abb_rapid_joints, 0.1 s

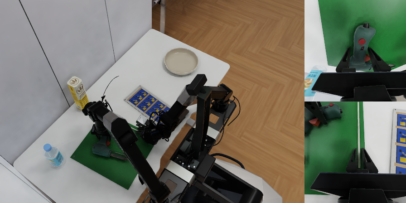R joints 74 138 -101 23 -49 54, 263 114 16, 80 7 -60, 10 -100 1, 18. L joints -14 129 -109 68 4 49, 377 247 20, 0 7 -100, -90 -44 -3, 53. Camera -158 613 1237, 31 -46 -83, -83 -56 0
T_ROB_R: MoveAbsJ [73.6,138.5,-100.6,23.4,-49.0,53.9], vmax, fine, tool0;
T_ROB_R: g_MoveTo 17.8;
T_ROB_L: MoveAbsJ [-13.5,129.2,-109.1,68.3,3.7,49.2], vmax, fine, tool0;
T_ROB_L: g_MoveTo 52.9;

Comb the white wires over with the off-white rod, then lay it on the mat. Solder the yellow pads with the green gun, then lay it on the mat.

T_ROB_R: MoveAbsJ [73.6,138.5,-100.9,23.8,-49.0,53.9], vmax, fine, tool0;
T_ROB_R: g_MoveTo 20.4;
T_ROB_L: MoveAbsJ [-13.2,129.1,-109.0,69.0,3.6,49.1], vmax, fine, tool0;
T_ROB_L: g_MoveTo 57.8;
